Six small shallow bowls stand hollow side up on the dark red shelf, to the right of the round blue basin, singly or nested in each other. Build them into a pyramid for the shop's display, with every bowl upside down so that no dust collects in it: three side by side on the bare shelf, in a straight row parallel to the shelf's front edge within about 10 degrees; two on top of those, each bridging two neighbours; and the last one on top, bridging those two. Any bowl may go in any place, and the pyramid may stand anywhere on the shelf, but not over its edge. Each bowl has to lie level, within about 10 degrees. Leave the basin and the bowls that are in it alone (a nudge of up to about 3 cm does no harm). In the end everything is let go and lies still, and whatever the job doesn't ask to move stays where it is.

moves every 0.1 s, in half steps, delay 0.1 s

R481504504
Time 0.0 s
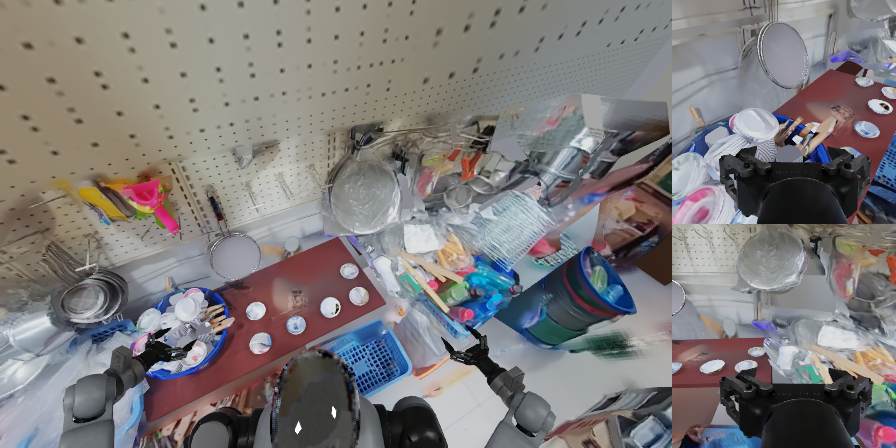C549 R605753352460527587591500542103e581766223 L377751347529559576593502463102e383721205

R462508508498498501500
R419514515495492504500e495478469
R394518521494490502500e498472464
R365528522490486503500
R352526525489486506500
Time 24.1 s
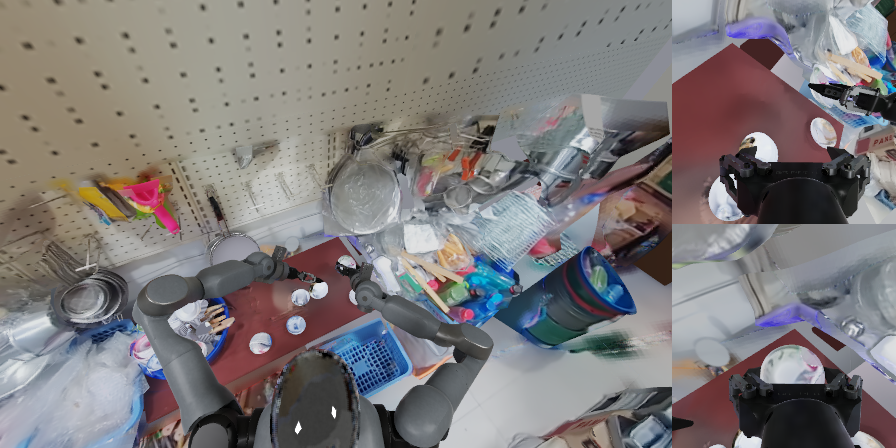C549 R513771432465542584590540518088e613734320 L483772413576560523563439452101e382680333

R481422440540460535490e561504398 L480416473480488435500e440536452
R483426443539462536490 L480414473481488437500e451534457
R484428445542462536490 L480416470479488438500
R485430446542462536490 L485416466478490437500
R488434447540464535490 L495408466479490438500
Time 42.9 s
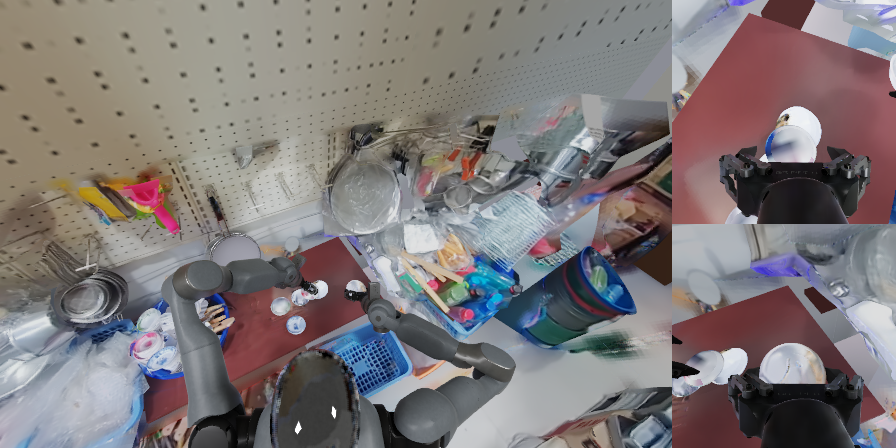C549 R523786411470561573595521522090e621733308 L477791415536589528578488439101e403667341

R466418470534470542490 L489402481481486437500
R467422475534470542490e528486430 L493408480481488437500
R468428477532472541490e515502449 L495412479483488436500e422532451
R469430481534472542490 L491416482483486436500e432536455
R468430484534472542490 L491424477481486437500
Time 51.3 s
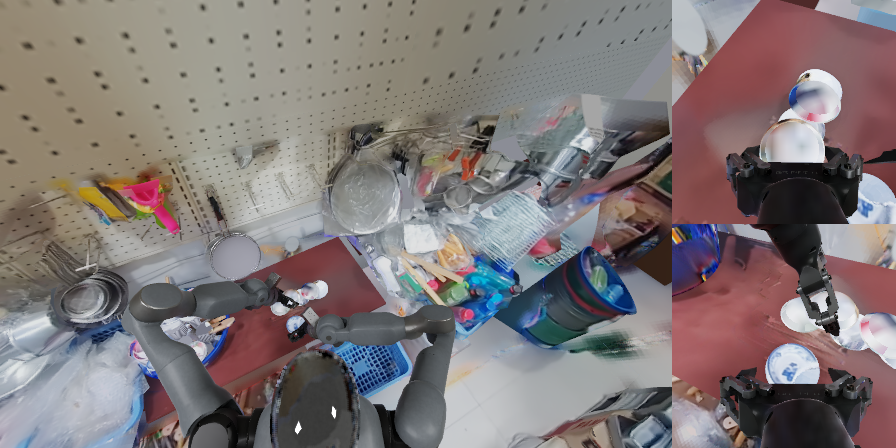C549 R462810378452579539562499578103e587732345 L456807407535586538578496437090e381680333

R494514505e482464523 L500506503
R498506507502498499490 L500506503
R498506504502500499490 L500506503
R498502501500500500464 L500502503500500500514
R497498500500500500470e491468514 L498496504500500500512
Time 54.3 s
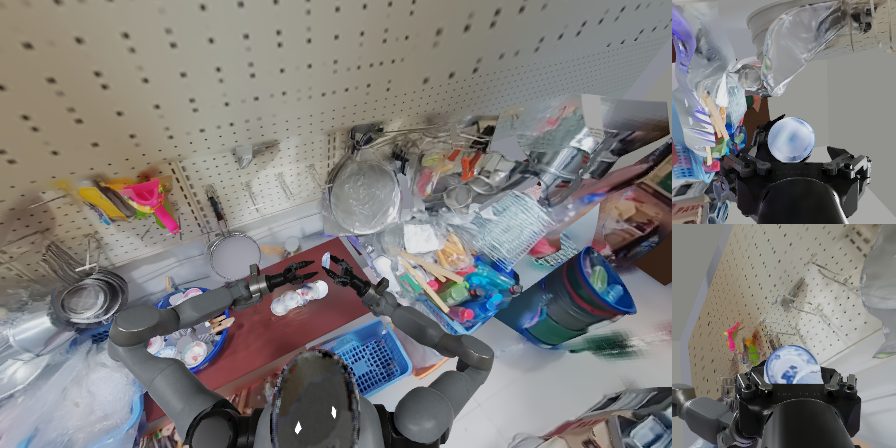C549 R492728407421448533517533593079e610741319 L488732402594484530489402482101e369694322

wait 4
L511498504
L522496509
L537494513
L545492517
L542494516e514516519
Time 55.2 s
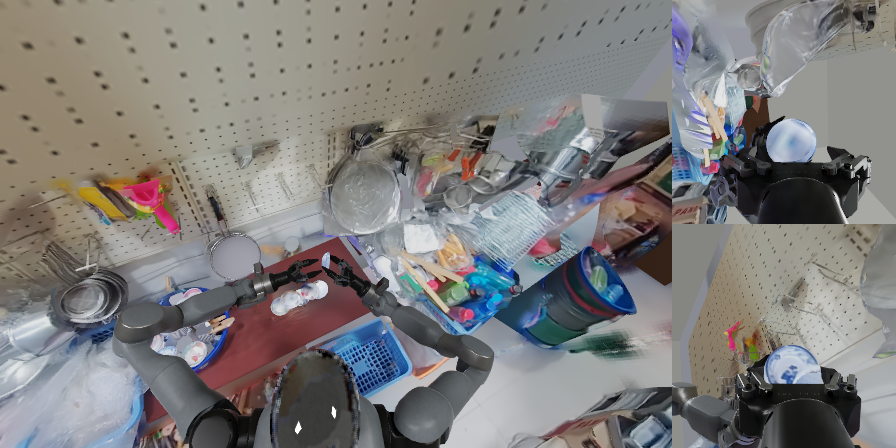C549 R492728407421448533517533593079e610741319 L494731404594484530489402483101e371694325

L534494512e509518513
L520496510501500502490
L515496507501500502490
L506496505500500500493
L502496503
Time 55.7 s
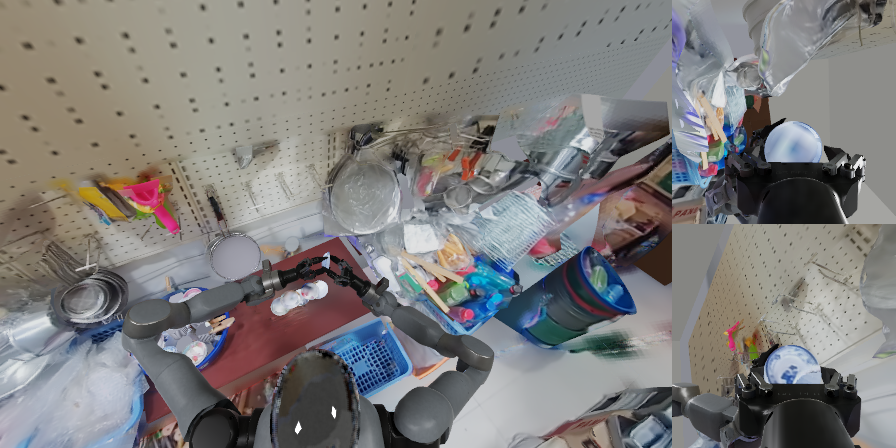C549 R492728407421448533517533593079e610741319 L500730406594485530490402483092e373696328

L502498503502500499472
L502498503502500499472
L501500502500500500479
L500500500500500500483
L500500500500500500483
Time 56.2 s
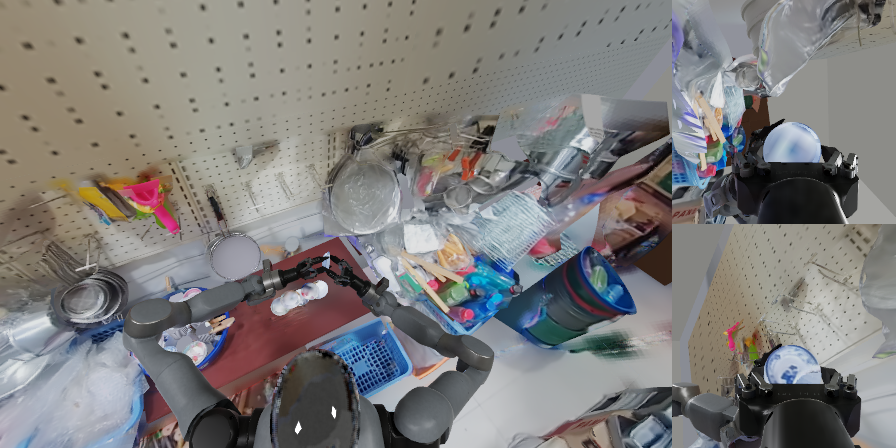C549 R492728407421448533518533593079e611741319 L500730406594484530489402482082e373696328

L500500500500500500483
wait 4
R502502499500500500525
R503502498500500500525
R515510494500500497521 L486504498
R528516491500500497507 L472506493
R553530488500500483500e538484457 L447524492505500516490
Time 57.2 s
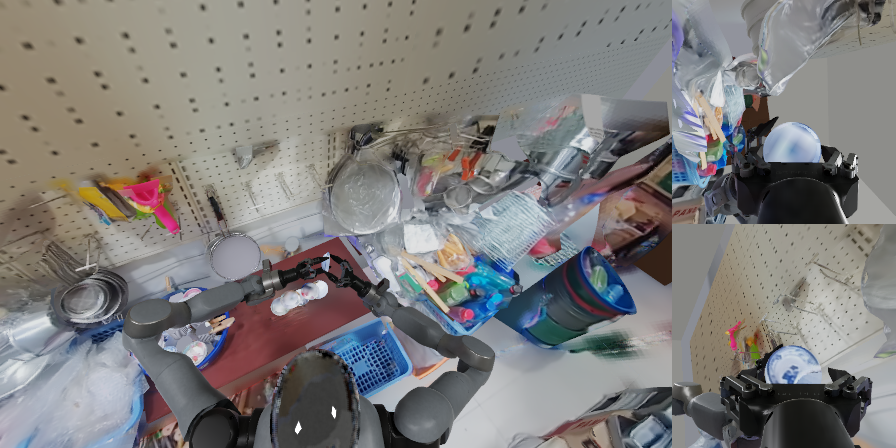C549 R494729405421449532517532593103e614738316 L498730405594484529489402482082e372695326

R568538485498502467500e558462440 L433538490511504532490e463486453
R592534487500504453500 L428548501517506547490e470476455
R595532480500502443500 L433560510520506555490
R597528483501502437500 L441558518523508558490
R594526483500502436500 L449566518521508562490
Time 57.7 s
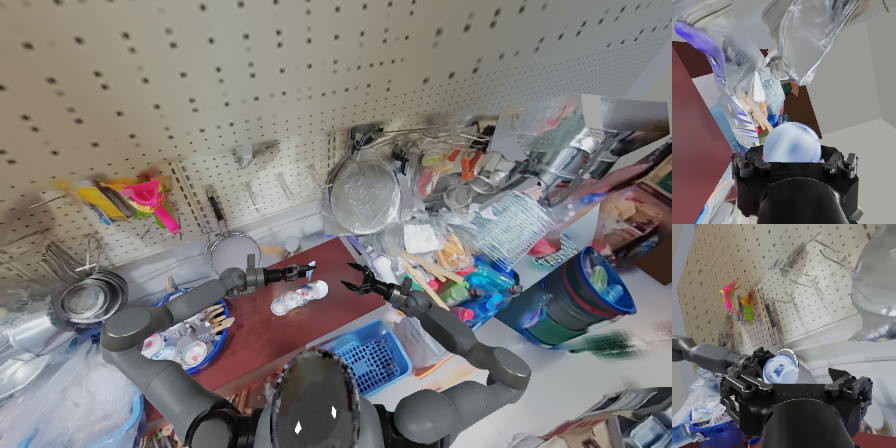C549 R513740400406488533529524593103e627725302 L482746404595522523529410467082e367689319

R594522486501502437500 L460564520521508562490
R595518487503502436500 L467562517522510561490
R597518486502502439500 L471566514522510561490e535434521
R598512488503502443500e512474456 L474568512519510560490e545428527
R589512489502502459500e508486464 L477574509519510563490
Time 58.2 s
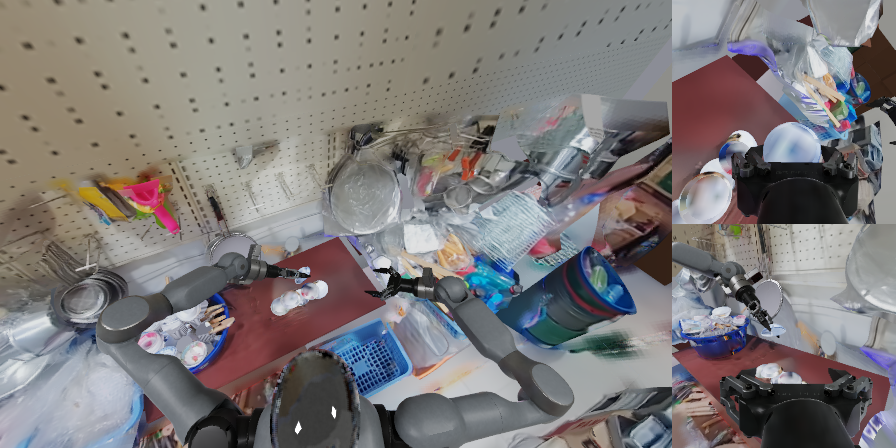C549 R537749395415541533538504593103e634710289 L472763409571566525568447449082e373676322

R578508492501500474500 L477578509521510562490
R558514492499500488500 L482584506518512559490
R543504501 L484592505517512557490e588454555
R523502501 L490590503514508542490e581472552
R511504502 L492586499507506527490
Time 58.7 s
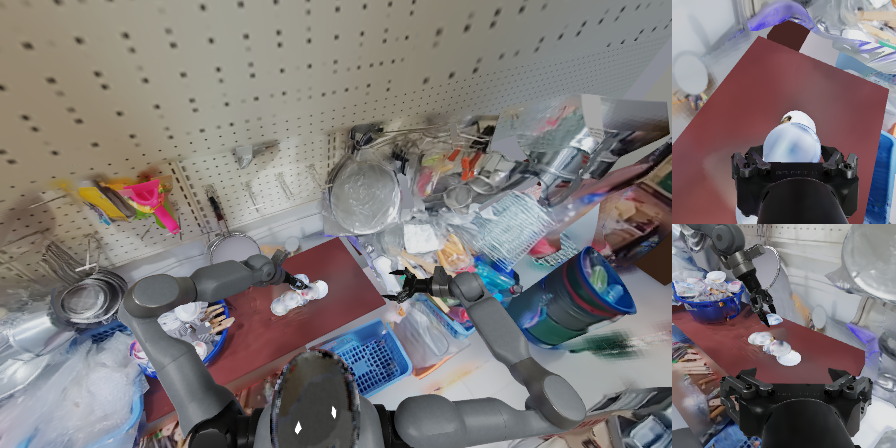C549 R549750394420550533538499593103e635708284 L468784413534587535578494438082e388667332

R506502501 L490570497502502513490
R506502501 L496548498
R506502501 L497520502
R506502501 L498508501
hold
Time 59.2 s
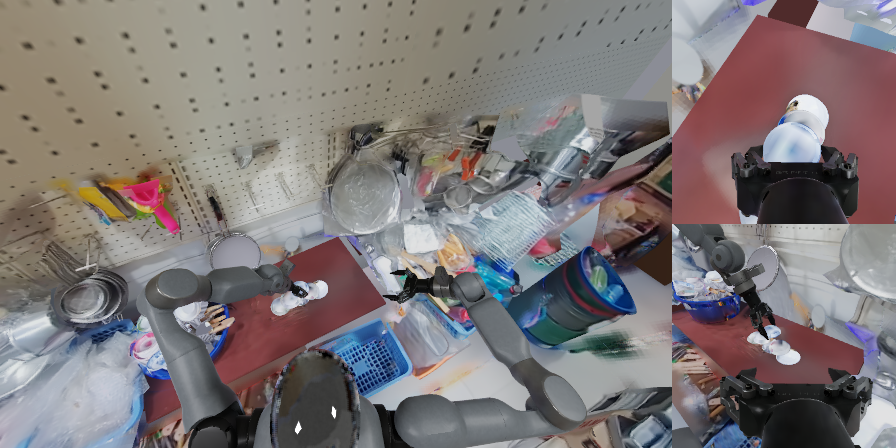C549 R550751394420550533538499593103e635708283 L466795412529589535578499437082e394668338

hold
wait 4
L500510500
L500520500
L502528499
L500528500
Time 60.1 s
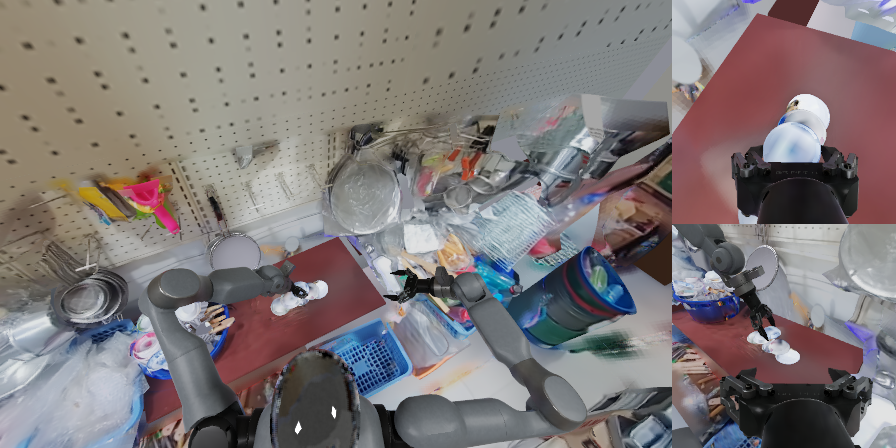C549 R550751394420550533538500593103e635708283 L467798412529589536578499437082e395670339

L499522498
L497514500
L498508501
L498508501
L500508500e511496504
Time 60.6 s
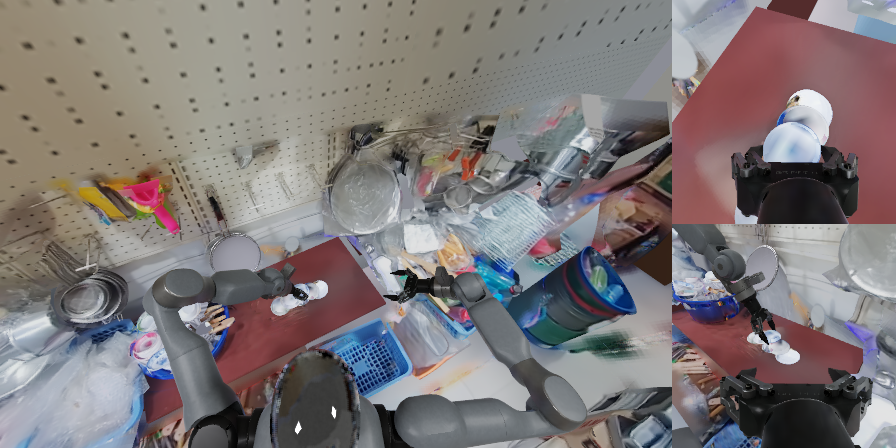C549 R550751394420550533538500593103e635708283 L467802413529589536578500437082e396672340

L499508498e511496504
L499500498500500500516
L498494501499500498516
L500492500499500498514
L498492501500498500505
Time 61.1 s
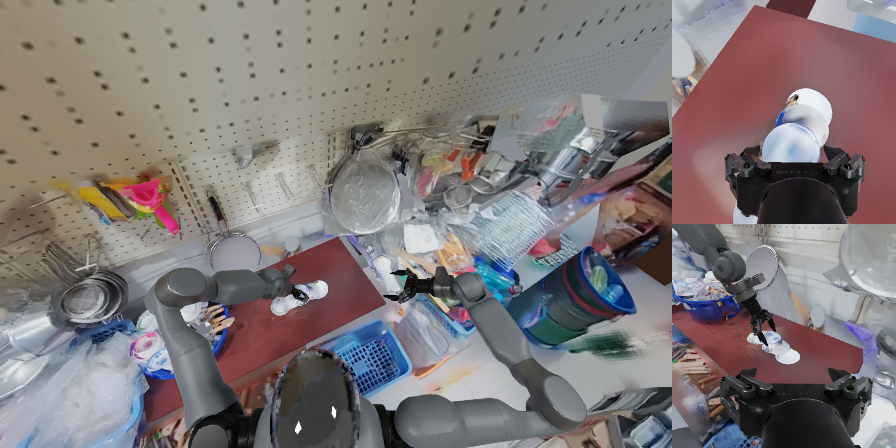C549 R550751394420550533538500593103e635708283 L467802412530589535577499437097e396671340

L497482500500498500505
L499474496
L497450492
L496432488
L491408484
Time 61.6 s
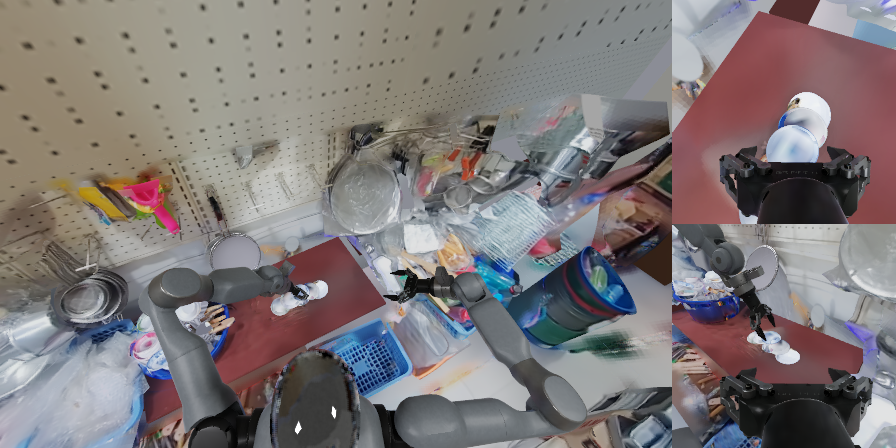C549 R550751394420550533538500593103e635708283 L465793412529589535578499438101e394665336

L487398475
L485406476e486434443
L487426475e496440451
L487454479
L494472485
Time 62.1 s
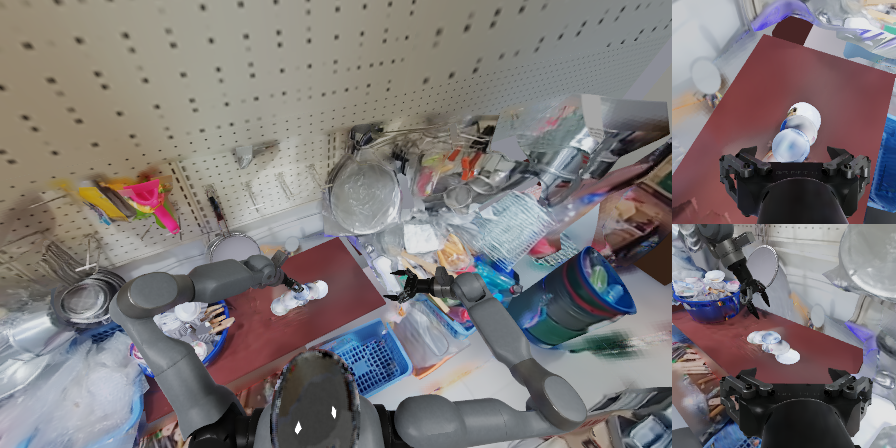C549 R550751394420550533538500593103e635708283 L462772408529589536578500437101e391653326

L494490489e509480488
L498496494e512482496
L499500496
hold
hold
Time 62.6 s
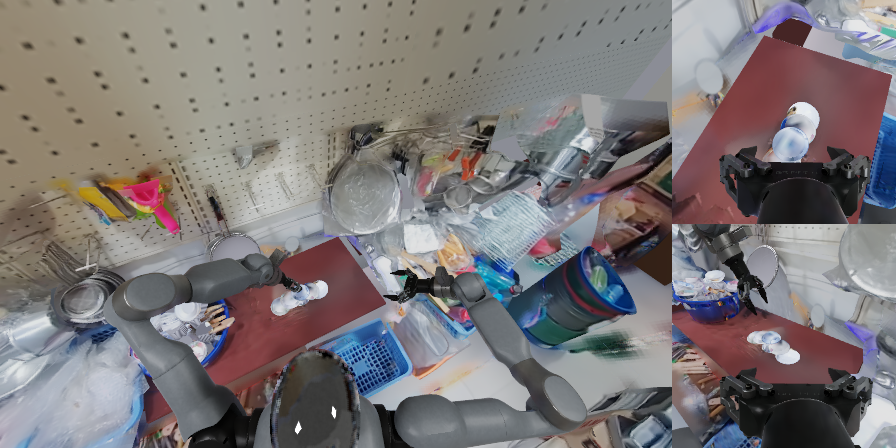C549 R550751394420550533538500593103e635708283 L461771407529589536578499438101e392650323

hold
hold
hold
hold
hold
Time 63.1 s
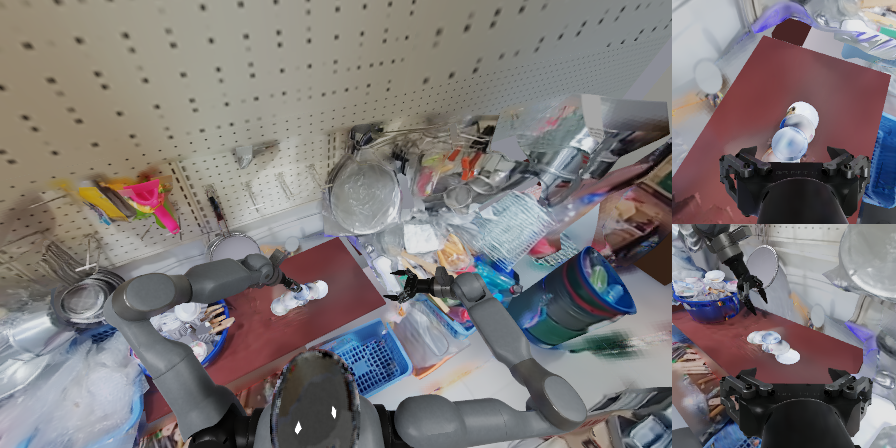C549 R550751394420550533538500593103e635708283 L462771406529589535578499437101e392650323

hold
hold
hold
hold
hold
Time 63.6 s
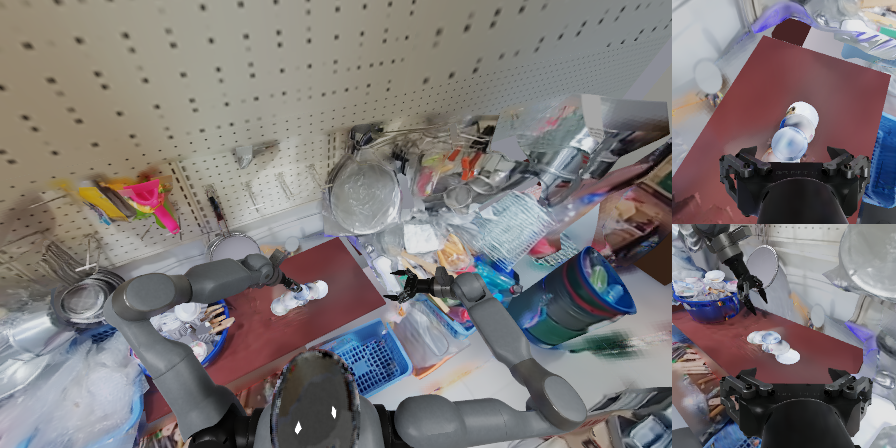C549 R550751394420550533538500593103e635708283 L462771406529589535578499437101e392650323

done
